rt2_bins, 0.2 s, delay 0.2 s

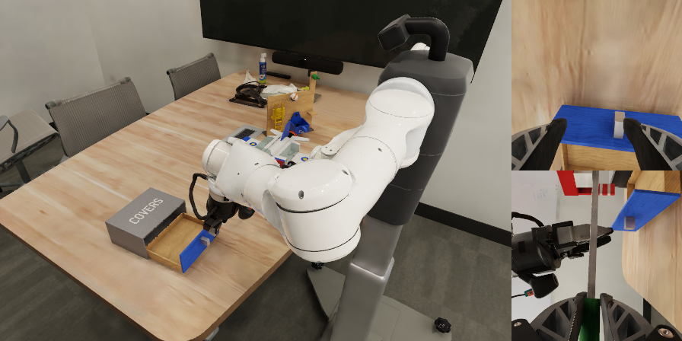R 263 160 142, 29 95 -8, 1 -9 -100, 14. L 357 302 114, 24 -9 -97, -8 99 -12, 50. Camera -65 823 744, 42 -71 -56, -86 -51 0

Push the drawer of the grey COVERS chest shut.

0 129 134 120 133 142 111 255 138 133 120 138 117 125 103
